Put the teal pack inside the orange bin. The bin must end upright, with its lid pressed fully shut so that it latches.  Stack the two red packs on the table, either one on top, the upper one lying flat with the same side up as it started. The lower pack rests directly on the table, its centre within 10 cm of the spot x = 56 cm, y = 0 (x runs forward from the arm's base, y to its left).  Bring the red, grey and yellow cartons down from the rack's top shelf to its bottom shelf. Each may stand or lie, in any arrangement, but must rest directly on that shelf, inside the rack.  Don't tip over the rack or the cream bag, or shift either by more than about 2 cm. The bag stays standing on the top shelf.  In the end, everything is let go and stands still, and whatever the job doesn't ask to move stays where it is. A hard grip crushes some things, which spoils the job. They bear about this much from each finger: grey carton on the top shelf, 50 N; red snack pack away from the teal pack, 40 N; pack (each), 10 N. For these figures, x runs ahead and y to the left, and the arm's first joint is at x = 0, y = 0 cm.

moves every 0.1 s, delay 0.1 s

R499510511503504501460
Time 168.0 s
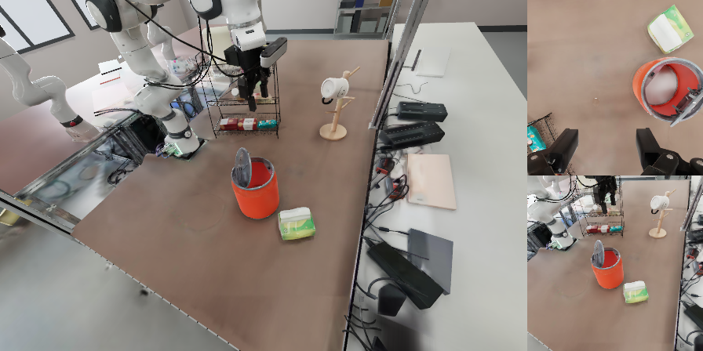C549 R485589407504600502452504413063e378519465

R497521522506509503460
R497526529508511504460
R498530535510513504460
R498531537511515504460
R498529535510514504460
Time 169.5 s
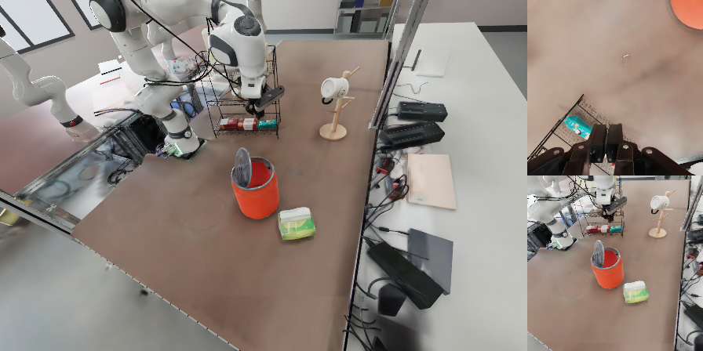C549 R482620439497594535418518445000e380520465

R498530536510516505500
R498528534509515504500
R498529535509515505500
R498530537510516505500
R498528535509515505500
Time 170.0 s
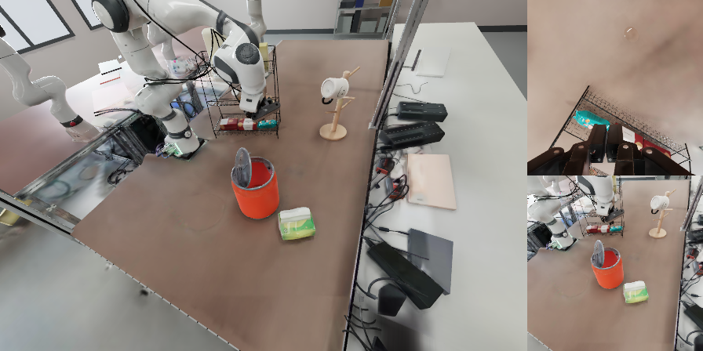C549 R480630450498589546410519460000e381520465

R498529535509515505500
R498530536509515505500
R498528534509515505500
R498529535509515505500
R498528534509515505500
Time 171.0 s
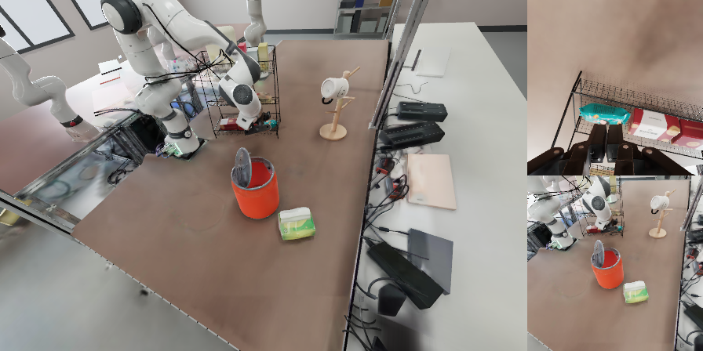C549 R478652473507576564401514494000e387522464

R501511516504508503500
R501510514503507503500
R501508512503505502500
R501507511502505502500
R502506510502505502500
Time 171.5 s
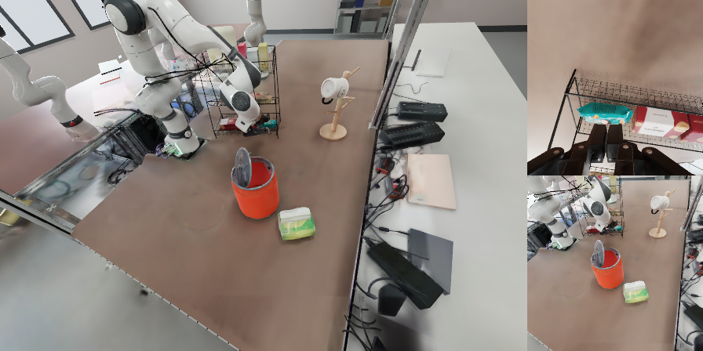C549 R477655477509574567401511501000e389522464

R501506510502505502500
R501505509502504502500
R501504507502504501500
R502502505501503501500
R502501504
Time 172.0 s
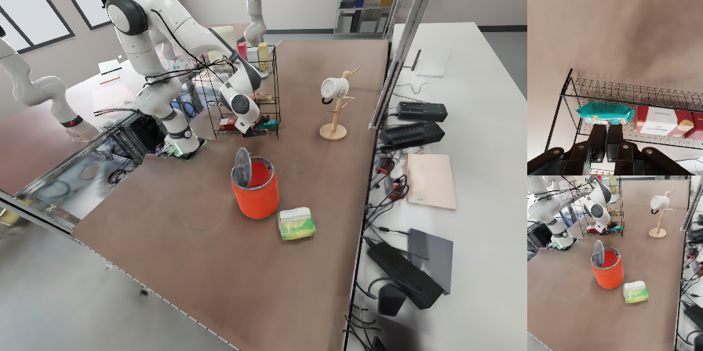C549 R477658480511572568401510505000e390523464

R502500503
R502500503
R502500503
R502500503
R501500502
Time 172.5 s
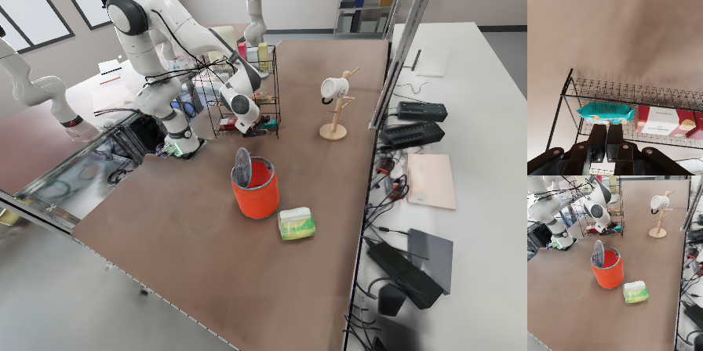C549 R478658480511572569401510506000e390523464

hold
hold
hold
hold
R498505514503495498500
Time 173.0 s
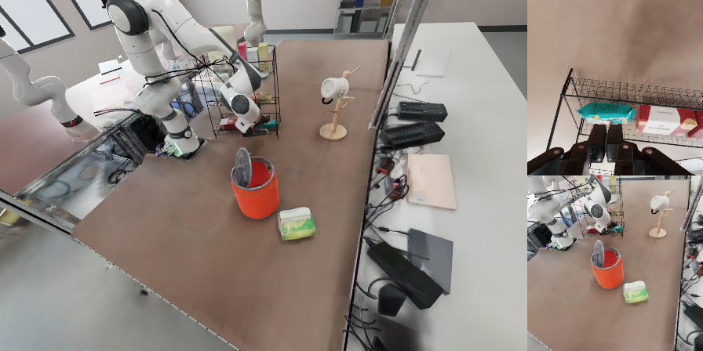C549 R478658480512572568401509507000e391523464

R496510528505490496500
R496511530505489496500
R495514536507486495500
R495515538509484494500
R498511531508486494500
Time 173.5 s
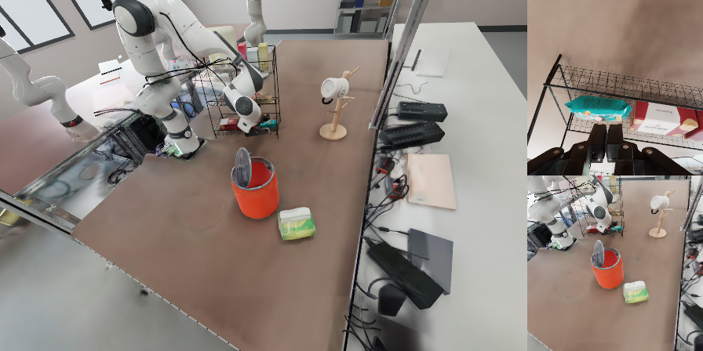C549 R477661488508570571401511500000e393524465

R499512534509485494500
R500512537510483493500
R501509532509486494500
R502513533509486494500
R501516535510486494500
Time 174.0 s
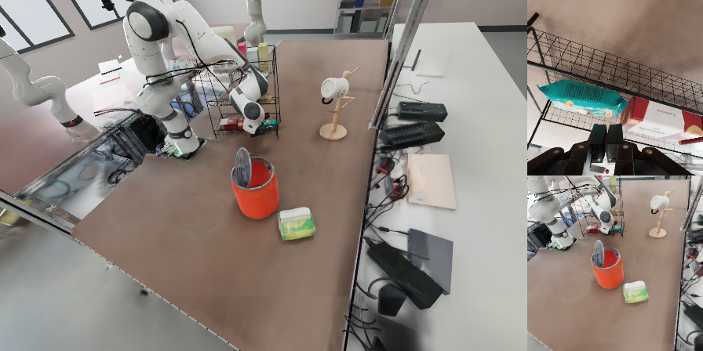C549 R474667503498564577403517483000e402528464

R502520530508489495500
R502523525507492496500
R498518515505495497500
R493513508503497497500
R490509503501500499500
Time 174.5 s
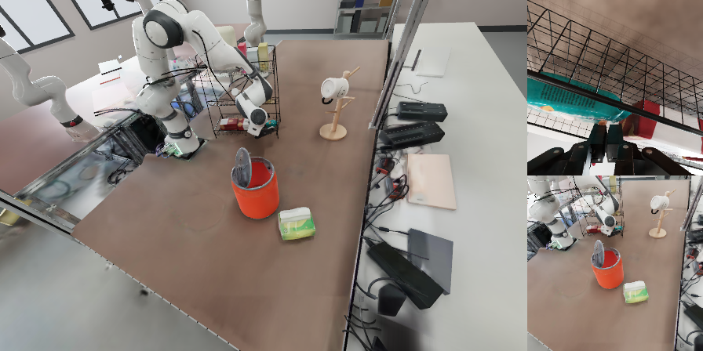C549 R472674513492558581405521475000e410533464

R487505501500501501500
R485504501500502502500
R489502500
R489501500499502502500
R488500499498502503500
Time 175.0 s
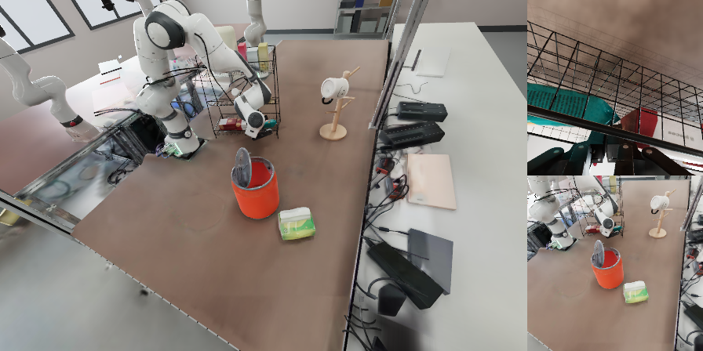C549 R469676514492557582404519478000e411534464

R486500499498503505500
R485500500497503506500
R485500500497504506500
R487499499497502504500
R490498499498501502500
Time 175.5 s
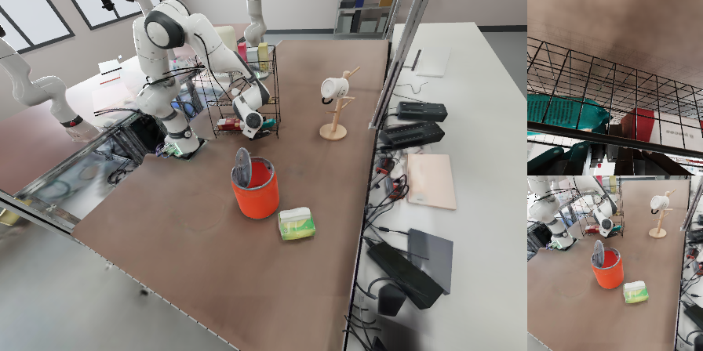C549 R466677514492558581402512482000e411534464

R491498499
R491498499
R492498499
R492498499
R493498499
R494498499
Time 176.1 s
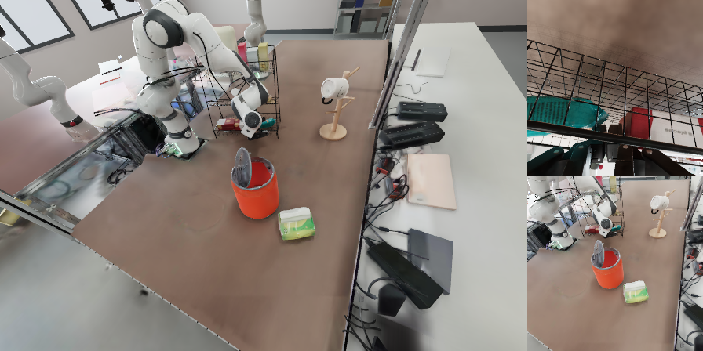C549 R465677514493558581402511483000e410533464

R495499500
R495499500
R496500501
R496501501
R496501501
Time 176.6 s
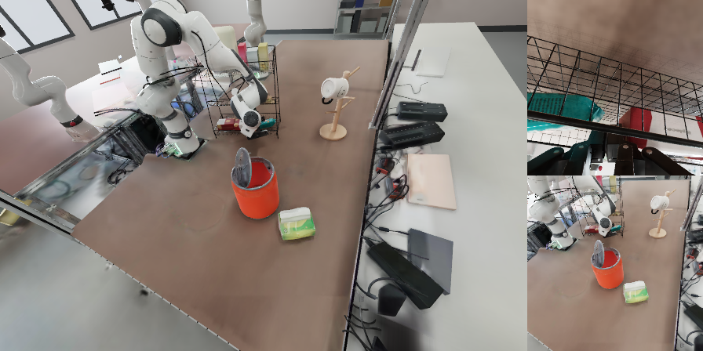C549 R465677514493559580402511483000e409532465

R497495500502500503500
R498489500503502505500
R498481500505503507500
R498474499507503508500
R498469499508504508500
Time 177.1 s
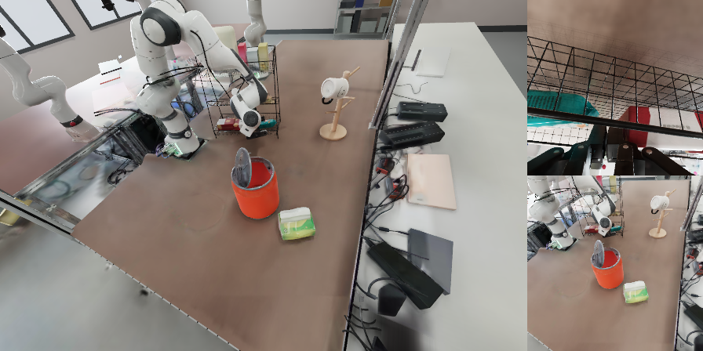C549 R464675514493558581401507486000e408532465

R497466498509504509500
R493465497510502507500
R490465497511500504500
R485467497511499503500
R482470498510499502500
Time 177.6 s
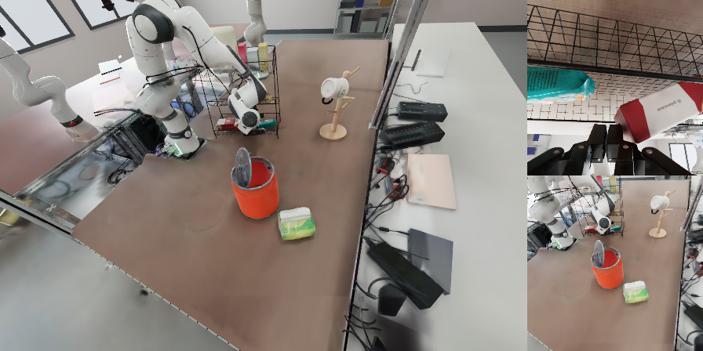C549 R463665515493549587400501491000e404529464

R478473498510499502500
R475475499510498501500
R472478499510498501500
R470482499510498500500
R469487498508498499500
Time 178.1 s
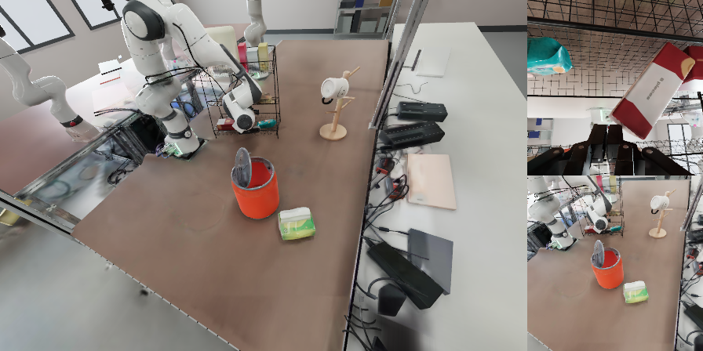C549 R456657516492539592400498492000e399527463

R469491498505498498500
R472495498503498497500
R475498498501498497500
R484499496500498497500
R493500494500499496500
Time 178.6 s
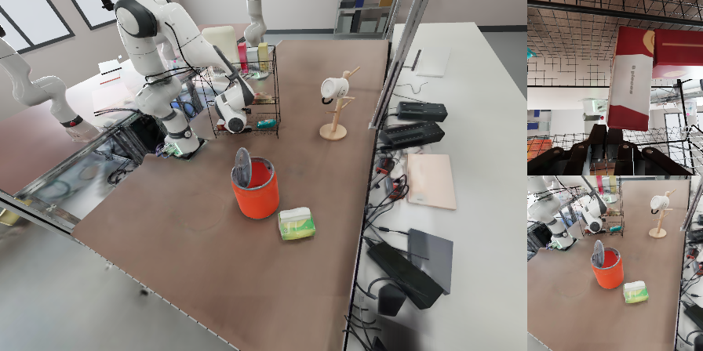C549 R445654517490534594400496491000e394524464

R500493487500501496540
R503486480500502495540
R498487470501508495540
R492489462503512496540
R487494460504515496540
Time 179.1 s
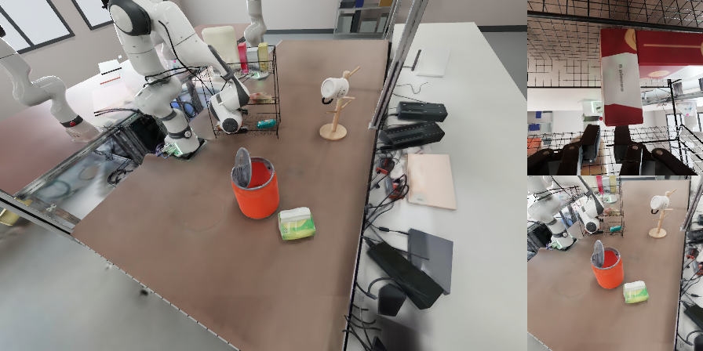C549 R441653515492535593400496493015e391523465

R487498461504515496540
R493497472504510495535
R500505481502506495529
R505509489502502495523
R509513491501500496516
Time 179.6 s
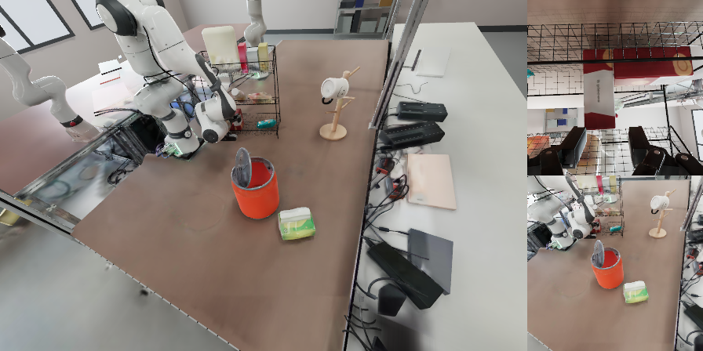C549 R434655505507532594400496509048e386522461

R512513491501500496510
R513515490501501496500
R516515490501501496500
R517515489501501496500
R519515489501501496500
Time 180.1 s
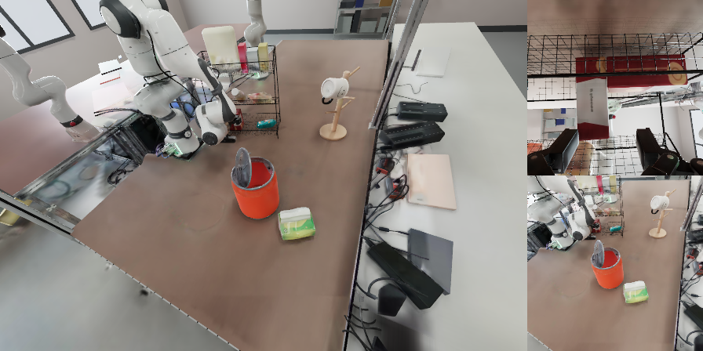C549 R432658506507532595400496508064e389523460

R520515489501502496500
R520515490501502496500
R519514490501502496500
R519511490501502496500
R519508491500502496500
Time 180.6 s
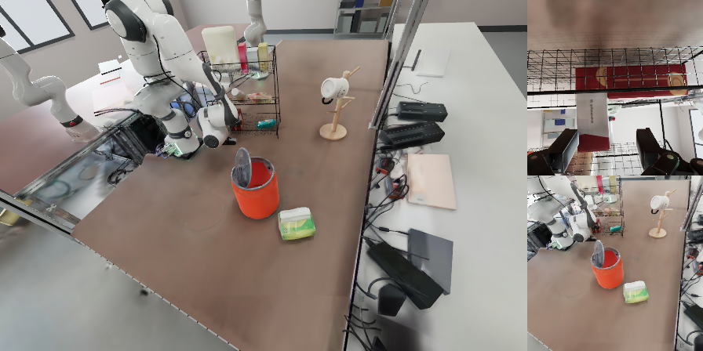C549 R432662505506532595400496508064e393525457

R520506491500502496500
R520505491500502496500
R519504491500501496500
R519504491500501496500
R516504492501501496500
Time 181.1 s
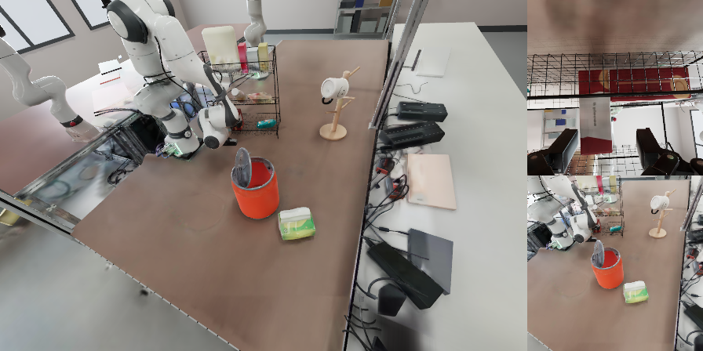C549 R433662505507532595400497509064e395526457

R511504495
R505502498
hold
R499498501
R499496501
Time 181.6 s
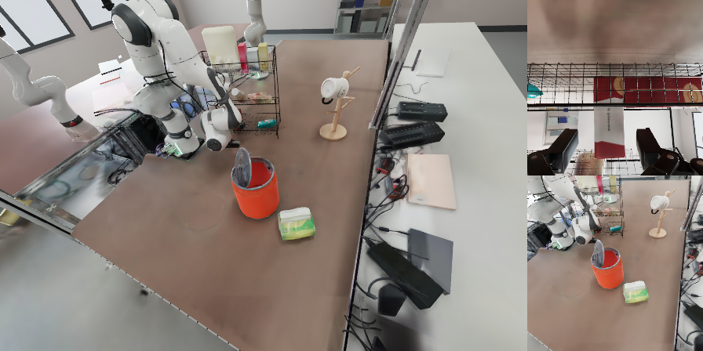C549 R437664503509531595400500509064e398528455

R500495501
R500495501
R500496501
R500496500
R500497500
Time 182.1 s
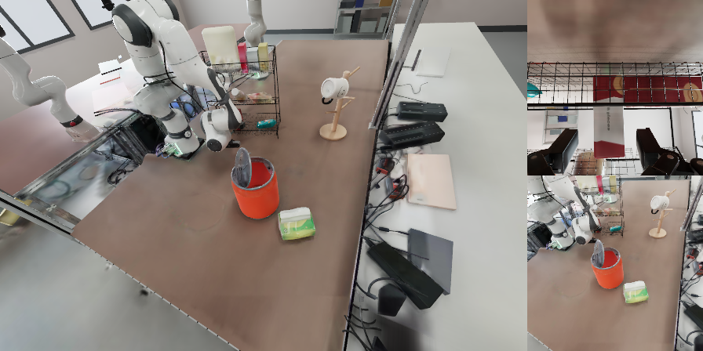C549 R437664503509531595400500509064e398528454

R500497500
R499498499
R499498499
hold
hold
R498500500
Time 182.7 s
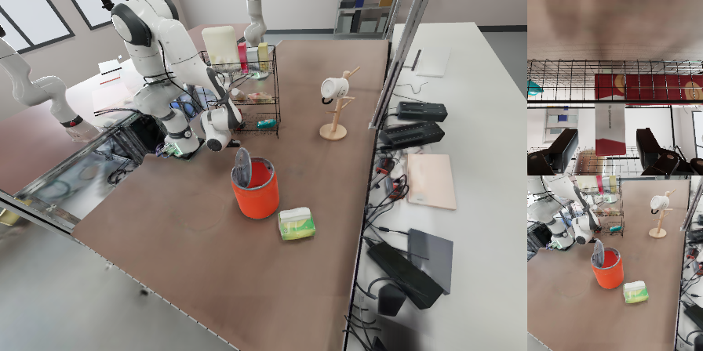C549 R437663503509530595400501509064e397528455

R497500501
R497500501
hold
hold
hold
hold
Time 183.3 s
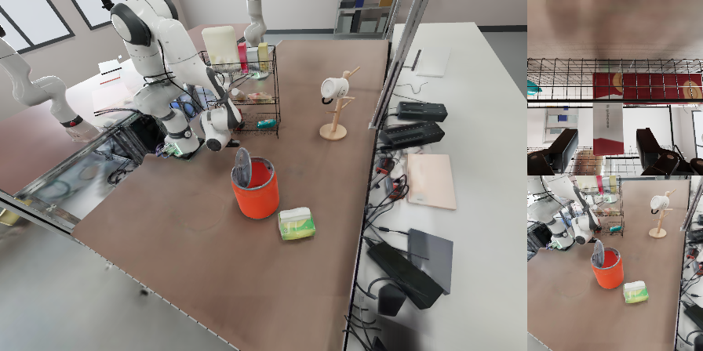C549 R437663503509530595400500509064e397527455

hold
R500503505499499501500
R501506511499498501500
R501506511
R501508515499497501500
R502511516499497501500
R502512516499497501500
R502513512
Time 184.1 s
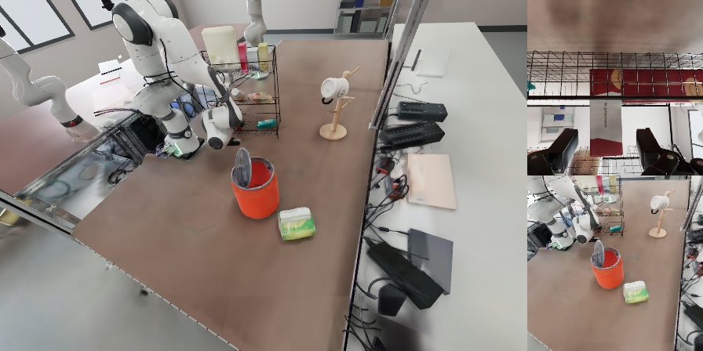C549 R436663507507530595400500507064e397527456

R502514511499498501500
R503515510499498501500
R503516511
R504517512498497501500
R504517511498497500500
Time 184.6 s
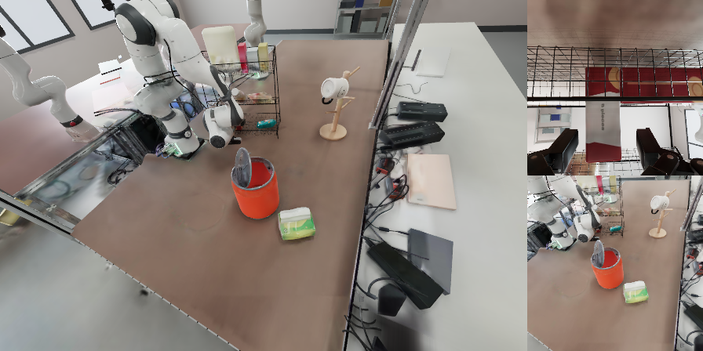C549 R436663510504530595400500505064e399528457

R504515509
R505514506
R505513504
R505513503
R505513503499500500460
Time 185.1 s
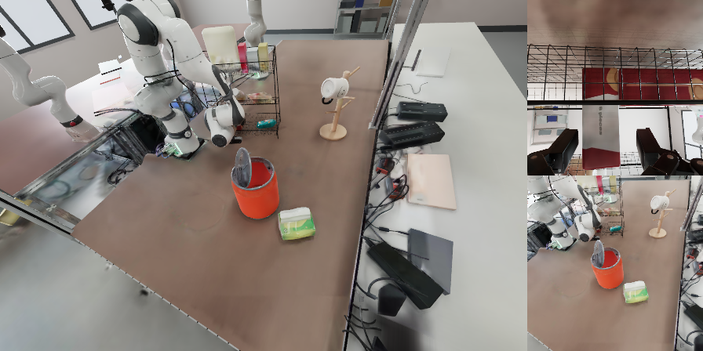C549 R436664511503530595400500503064e399528457

R505513503499500500460
R504511503499499500460
R503508502500499499460
R502505501500499499460
R499503500500499499460
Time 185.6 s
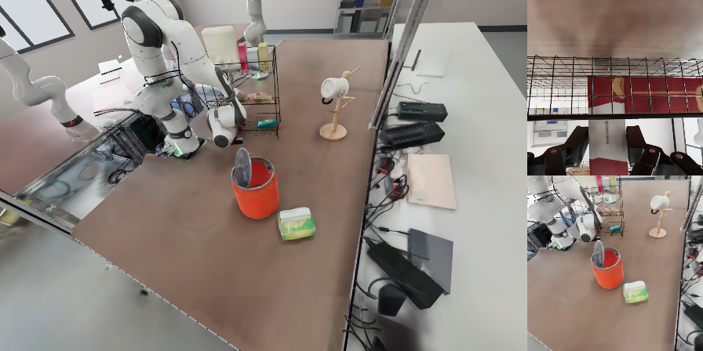C549 R437667512503531595400499503040e402529457

R498503500500500500461
R498503500500500500461
R498503500500500500461
R498503500
R498503500
R498503500
R498503500
R498503500
R498503500
R498503500
R498503500
R498503500
R498503500
R498503500
R498503500
R497493490492500500490
R496482481484500501490
R495473475476500501490
R493464472471500501490
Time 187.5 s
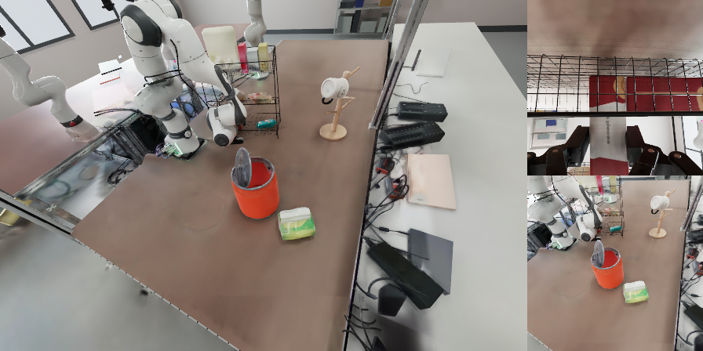C549 R438666511502535594400500502039e398528459

R488455463470500500490
R483448458472501500490
R480453453481502500490
R480462451489503500490
R479470450495503501490
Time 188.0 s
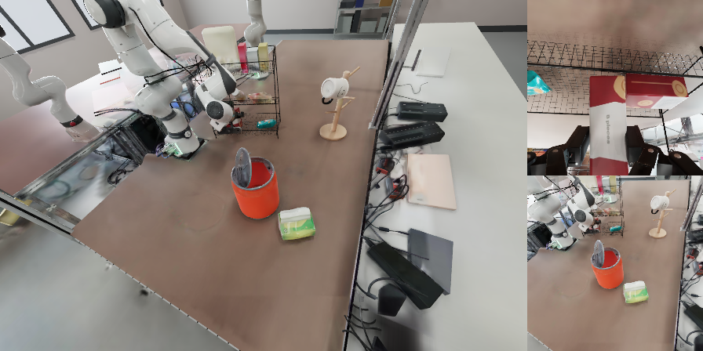C549 R439654497500562579400501500039e370518472

R480479464500503502490
R484485464501502501490
R488486462
R491486456502500499490
R493487465
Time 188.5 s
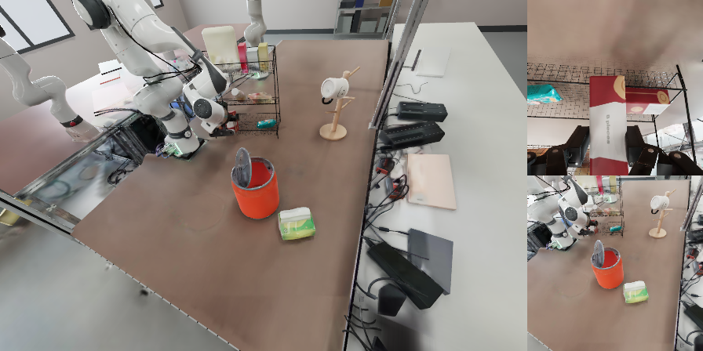C549 R436650483503565576400502503039e361517474

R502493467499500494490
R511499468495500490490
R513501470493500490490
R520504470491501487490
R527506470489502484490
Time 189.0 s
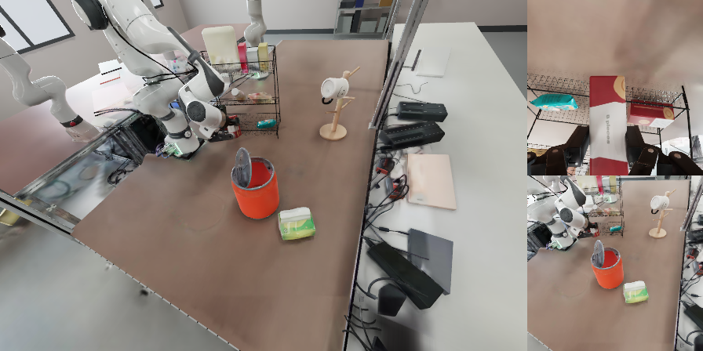C549 R440649469511569572401512504038e363517472

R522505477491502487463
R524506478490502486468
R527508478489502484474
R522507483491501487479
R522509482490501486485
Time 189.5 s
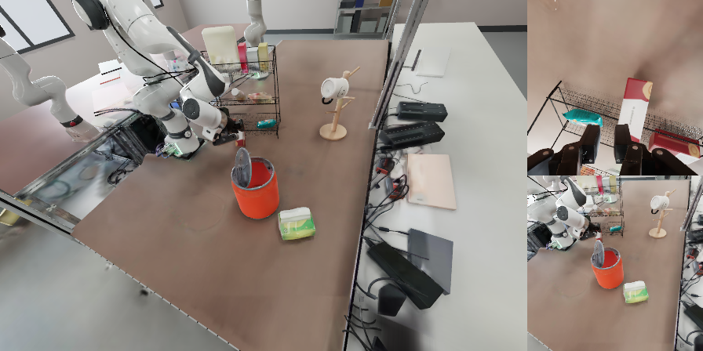C549 R451652459527575561405531504013e364517471

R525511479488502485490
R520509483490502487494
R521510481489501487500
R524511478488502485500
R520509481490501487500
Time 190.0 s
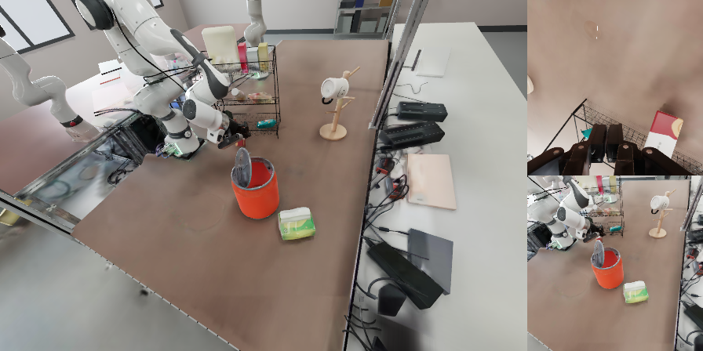C549 R462655452542576549412548501001e368518469

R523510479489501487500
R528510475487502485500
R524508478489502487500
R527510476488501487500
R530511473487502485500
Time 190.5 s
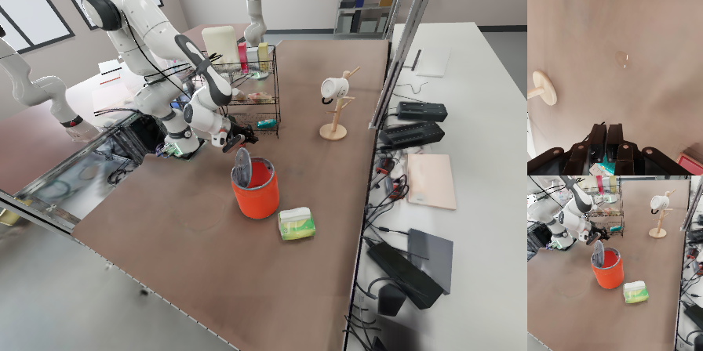C549 R471659445557573537422563496001e374518466

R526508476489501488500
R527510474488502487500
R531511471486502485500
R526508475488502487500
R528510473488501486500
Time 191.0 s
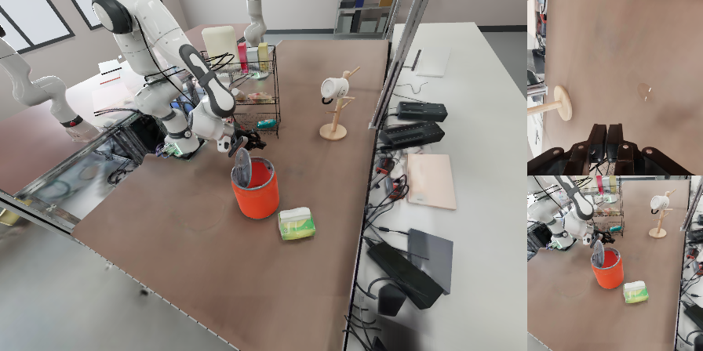C549 R482663437571566525434575488001e384521462

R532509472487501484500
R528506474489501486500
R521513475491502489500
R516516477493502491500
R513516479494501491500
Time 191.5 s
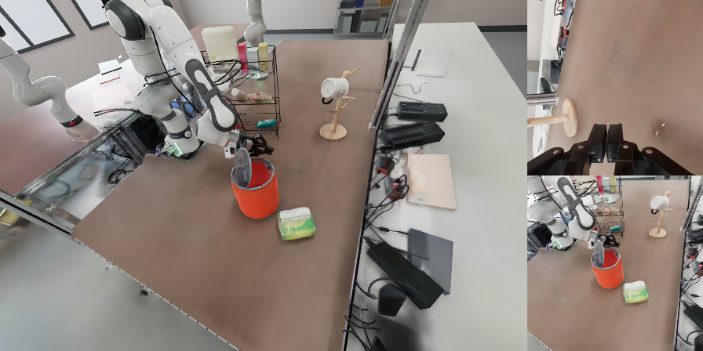C549 R491668432580558516445581479001e394526457

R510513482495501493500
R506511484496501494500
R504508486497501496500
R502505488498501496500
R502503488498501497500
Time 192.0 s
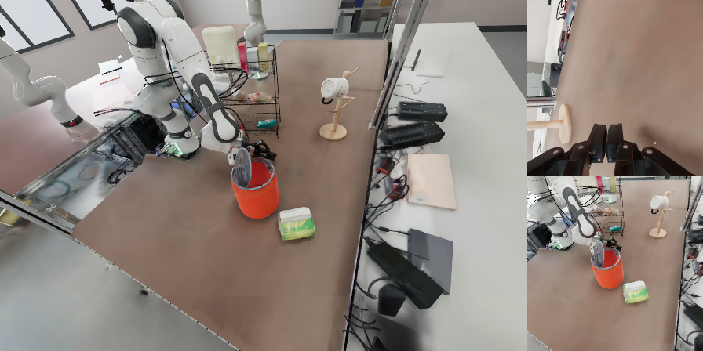C549 R494675430582555514449583476001e402530453

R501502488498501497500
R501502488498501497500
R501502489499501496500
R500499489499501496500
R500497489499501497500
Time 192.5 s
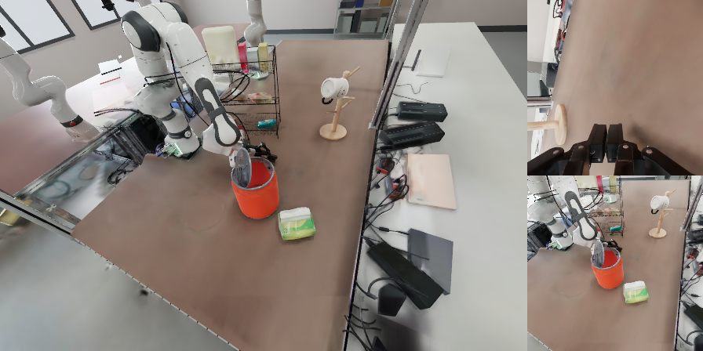C549 R494679430582555514449583476001e405533451

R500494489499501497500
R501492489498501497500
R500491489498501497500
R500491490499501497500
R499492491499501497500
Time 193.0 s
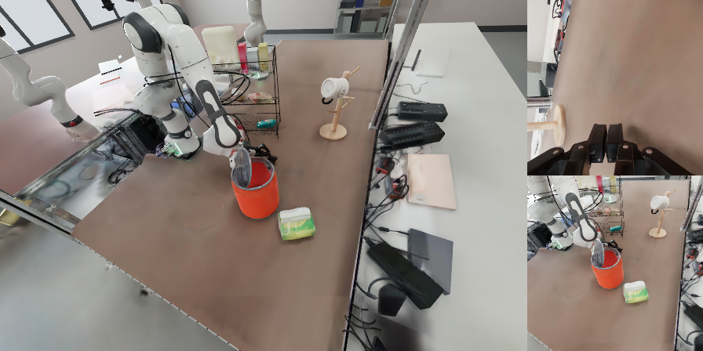C549 R494680429582555514449583475001e406534451

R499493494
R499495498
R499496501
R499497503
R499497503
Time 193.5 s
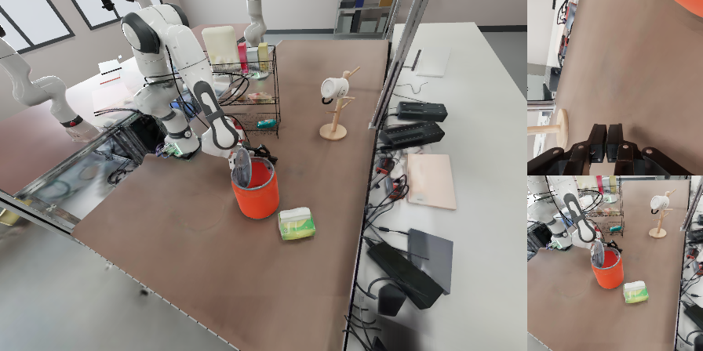C549 R494678426584553512451584475001e405533450

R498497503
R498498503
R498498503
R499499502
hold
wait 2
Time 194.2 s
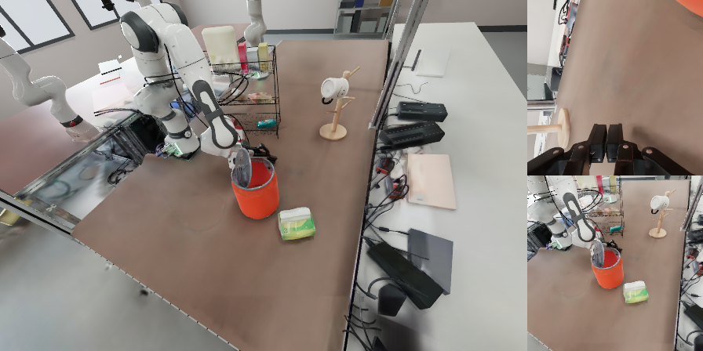C549 R494677427584553512451584475001e404533451

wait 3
R489495507504500507540
R478488512508499514540
R468481517511499520540
R464473518512500523540
R462470519513501524540
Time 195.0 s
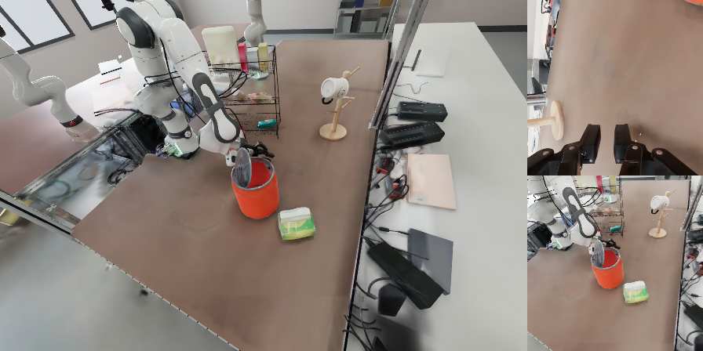C549 R488676430576562519441579480019e400529453

R460470519513501524540
R459472518512501524536
R458474517512502524529
R459475517512502524523
R459475517512503524516
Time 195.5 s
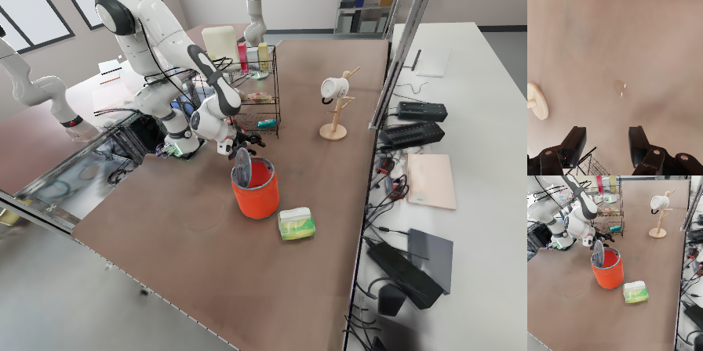C549 R474667438554577533421560489051e384521462

R460474517512503524510
R459473517513503524500
R459473516513503524500
R459473514513503524500
R462475513512503522500
